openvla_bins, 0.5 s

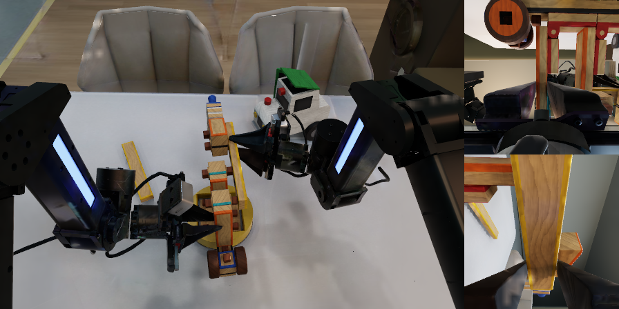R 5 -17 694, -97 -19 16, 0 -63 -77, 31. L -31 123 617, 96 7 28, -13 -76 64, 16. Camera 702, 0 -64 -76

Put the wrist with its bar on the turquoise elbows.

128 128 129 128 128 128 0 128 128 128 128 128 128 0
